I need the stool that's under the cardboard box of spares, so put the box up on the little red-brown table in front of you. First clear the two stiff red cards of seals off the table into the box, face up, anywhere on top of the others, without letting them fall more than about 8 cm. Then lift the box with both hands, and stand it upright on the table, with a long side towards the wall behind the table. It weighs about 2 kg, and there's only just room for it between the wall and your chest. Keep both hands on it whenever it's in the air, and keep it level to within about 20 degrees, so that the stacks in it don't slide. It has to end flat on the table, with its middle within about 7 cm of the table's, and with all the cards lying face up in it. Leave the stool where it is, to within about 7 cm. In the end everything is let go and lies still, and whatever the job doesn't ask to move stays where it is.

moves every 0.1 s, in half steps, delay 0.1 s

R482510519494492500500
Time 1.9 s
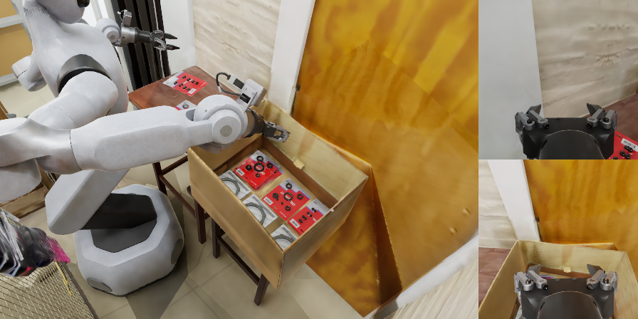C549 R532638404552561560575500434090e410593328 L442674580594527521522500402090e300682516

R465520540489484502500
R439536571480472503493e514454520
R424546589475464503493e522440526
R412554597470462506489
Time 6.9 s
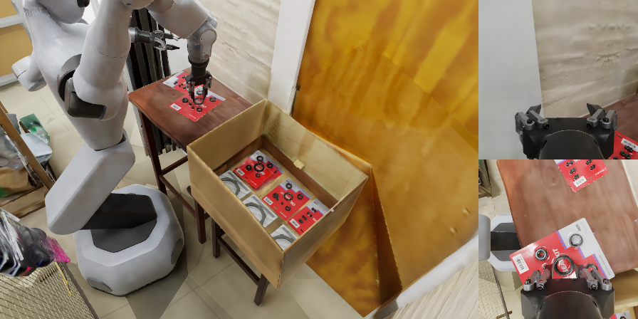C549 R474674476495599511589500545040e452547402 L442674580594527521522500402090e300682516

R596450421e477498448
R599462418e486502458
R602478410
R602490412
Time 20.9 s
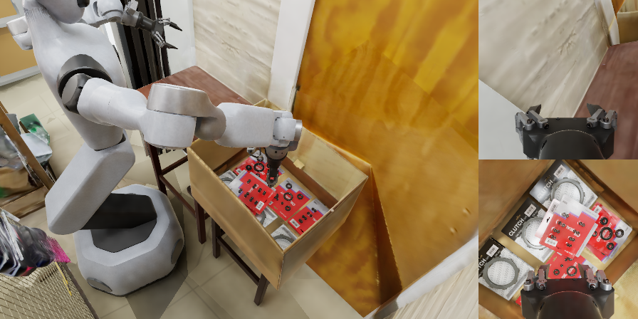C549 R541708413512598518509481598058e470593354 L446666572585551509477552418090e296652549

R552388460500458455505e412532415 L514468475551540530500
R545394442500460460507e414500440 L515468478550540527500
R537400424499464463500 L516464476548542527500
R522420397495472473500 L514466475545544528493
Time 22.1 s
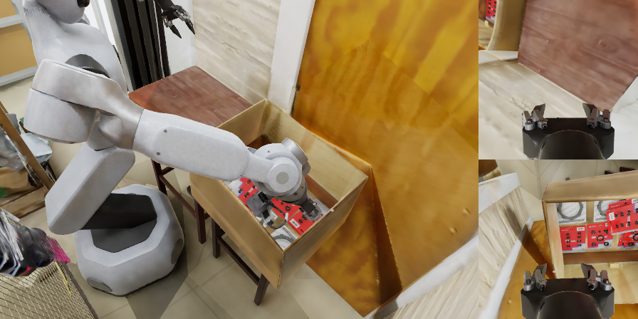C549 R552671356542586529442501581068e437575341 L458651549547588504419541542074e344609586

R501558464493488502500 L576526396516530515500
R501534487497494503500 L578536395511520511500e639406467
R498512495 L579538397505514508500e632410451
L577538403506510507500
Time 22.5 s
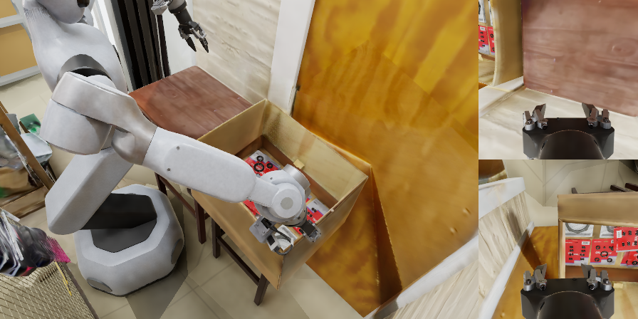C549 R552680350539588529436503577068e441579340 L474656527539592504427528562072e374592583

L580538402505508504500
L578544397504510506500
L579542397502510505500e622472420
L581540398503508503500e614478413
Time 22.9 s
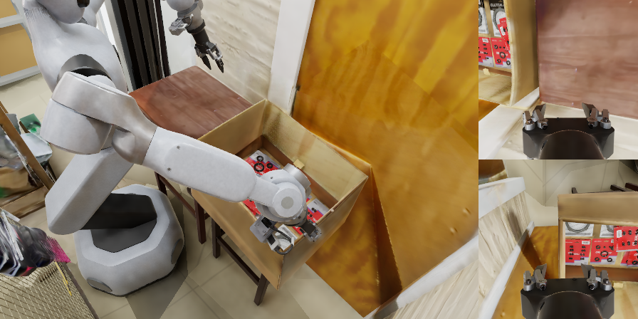C549 R552680350539588529436503577068e441579340 L490664506536593505430524568072e401584570

L582540403503508503500
L579540404502508505500
L576536407503506503500
L560526426501506503500
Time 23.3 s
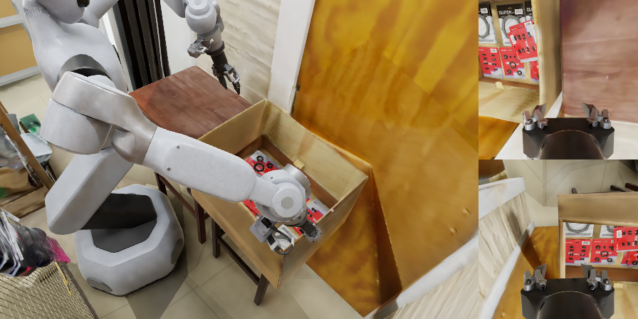C549 R552680350539588529436503577068e441579340 L506672485534594505434520573072e422583552

L547520445
L526508476
L510504491
hold
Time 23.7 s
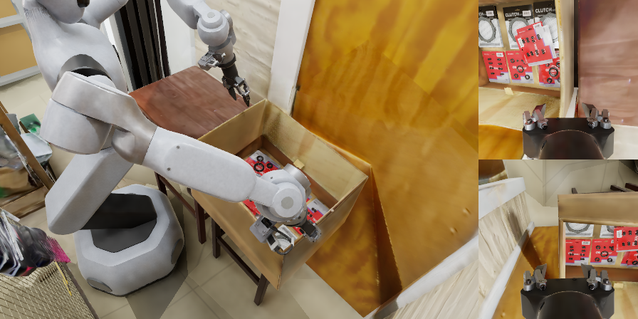C549 R552680350539588529436503577068e441579340 L513676476533594504436519574072e431585543

hold
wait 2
R511522506500500500495 L509526499500502500493
R522542510500500500495 L519552501500502500493
R528568521502500501487 L522582504501500503487
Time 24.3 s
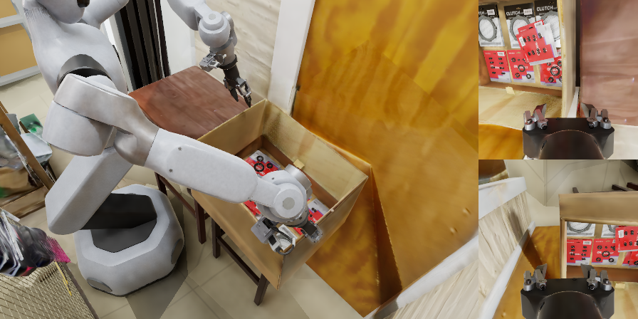C549 R553682350539588528436503577066e442581340 L515678476534594504436520575068e432588542

R535576522502500501489 L528592506502498501491
R528568521502500501487 L523584507502498501490e527568497
R526554516501500498492 L519570505499498502494e522568504
R515526510501500498460e518518503 L509538499497500503460
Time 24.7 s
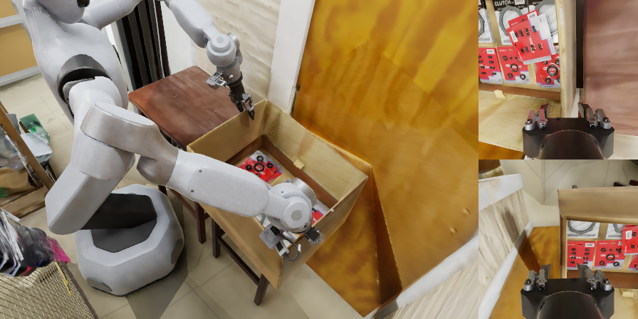C549 R559696354539588529436503577051e449591338 L520695477533594505436519575055e437597541

R505508504500500500460e511500506 L503510499500500500460
R503498499498500499462 L503498499501500498460
R502500501500500500481 L501498498500500500477
R499502502500500500487 L501498496500500500479
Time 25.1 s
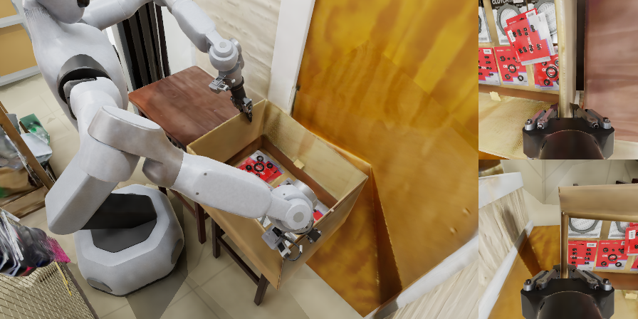C549 R560698354539587529436503577013e450593338 L521698477533594505436519574023e438601541

R500502500500500500487 L501498496500500500479
R500502500500500500487 L501498496498500499479
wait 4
R500488500 L501486496
R500474500 L500472496
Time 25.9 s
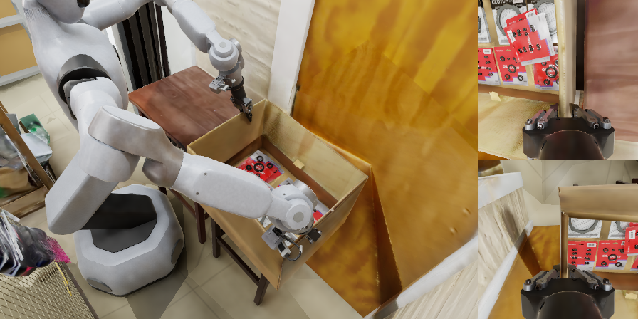C549 R560698354539587529436503577013e450593338 L521698477532594505436518574022e438601541

R502450501 L500446496
R509426504 L505424498e491482507
R514402503 L511402500e487474506
R512394502 L511394500
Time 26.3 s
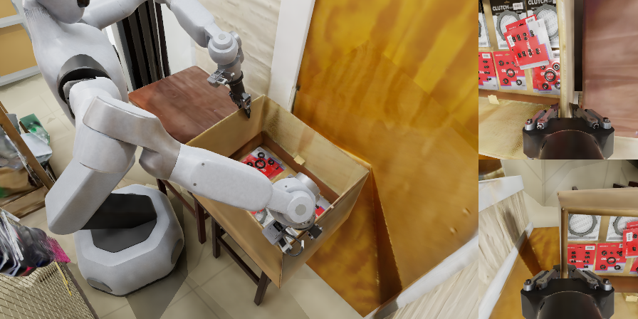C549 R559690353537588528436502577013e449588340 L519690476530595504436517575022e437598541

R511390504501498496490e489442528 L511386500
R511390504e492442533 L513386501502496494490
R511390504 L511388500500496496490
R509394504 L511388500
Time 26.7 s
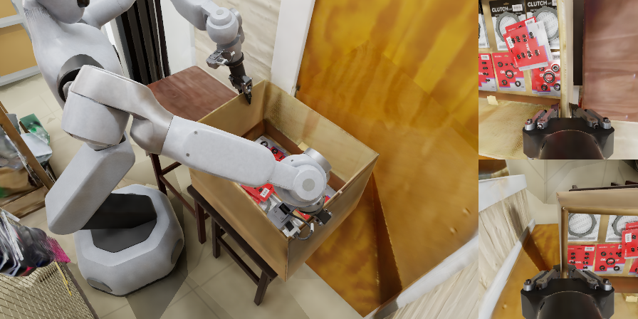C549 R559671353537589528436503577013e447577345 L518672476530595505435517574021e434590541

R511390504504498495490 L511386500e474432479
R513386505504496495490e496452539 L511386500500498494490e471424474
R513390505e501452543 L512392502503498493490
R510398508 L511400504502496494490
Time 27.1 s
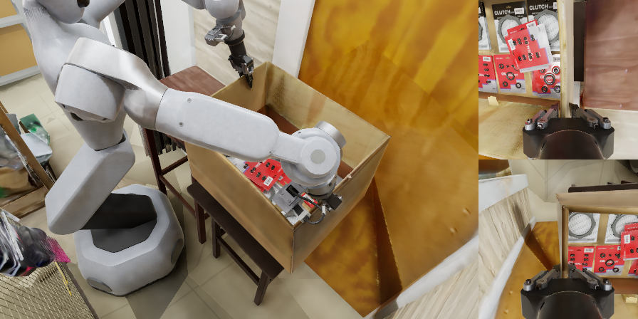C549 R560653352537588529435502576013e446570350 L518653474531595504435518574021e430579537

R506420507 L509414504
R508432507 L509428504e475452476
R508456507 L509456504e479460481
R507474509e499488513 L511472506
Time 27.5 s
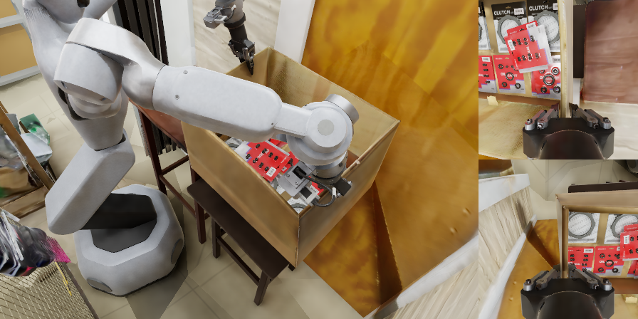C549 R560641352537588529435502576013e446565355 L517641474531595504435518573020e427573534

R505482510e500490511 L510484508
R505482510 L510484508
R505482510 L510484508
R505480510 L510484508
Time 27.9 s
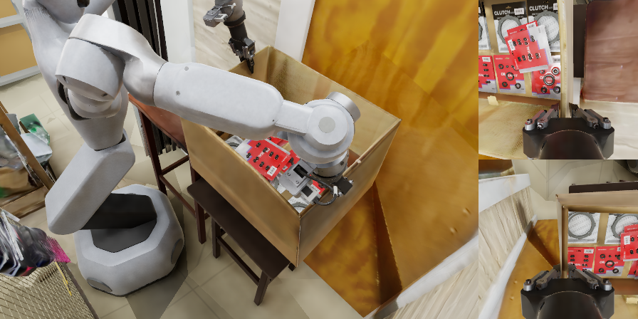C549 R560641351537588529435502576013e447565356 L518640474531595505435518573020e427571533

R505482510 L508486507
R503488508 L507490505
R502494507 L503494503
R500498504 L502494501
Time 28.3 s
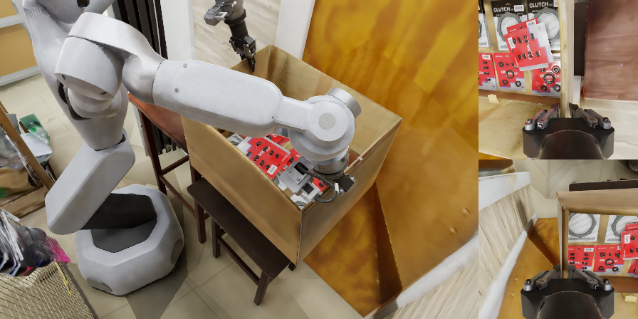C549 R561639352538588529435503576013e446564356 L518639474532595505434518573020e426571533

R500498504 L502496501
R500500504
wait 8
R491492507 L490492503
R481484510 L483484506
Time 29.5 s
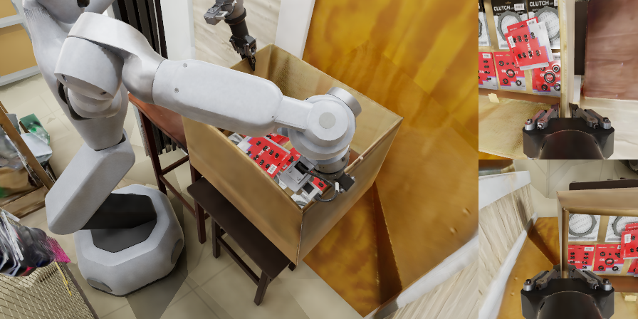C549 R561638352538588530435503576013e445564356 L519638475533594505434519573020e425570533

R466480523 L464478521
R452484535 L452480531e450462526
R439494558e441452527 L437492553e431458542
R430504572e435448537 L430504567
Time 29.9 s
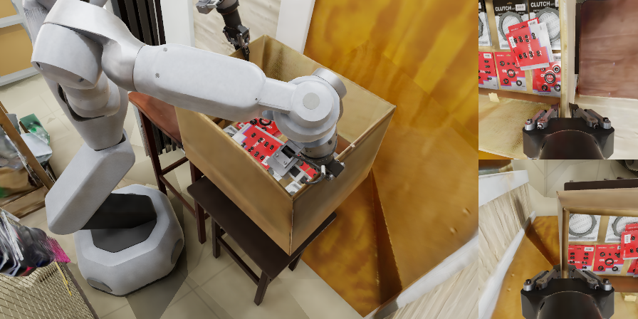C549 R555633358539587530435503576013e438559358 L512633481534594505434520573021e418566539

R419512585 L419514583
R415516588 L414514585
R414512592e428458548 L414514585e401482559
R415510590e432456562 L412514584e394482548
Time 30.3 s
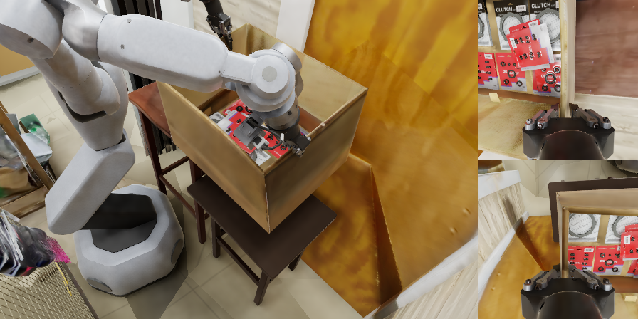C549 R540633375539587530435503576013e423550364 L498632498534594505434520573021e401564553

R417512590499496502490 L412512586
R417514588 L412514584
R416510592e431476557 L412514586
R417508590e430480561 L412514584e392516536
